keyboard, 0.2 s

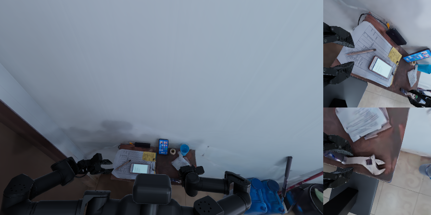R 186 1242 305, 0 100 0, 19 0 -98, 33. L -334 1148 378, 58 77 28, 43 0 -90, 39. Camera 1257, 2 77 64, 100 -3 0

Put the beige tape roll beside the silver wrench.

R> a1 r22 w1 L> z2
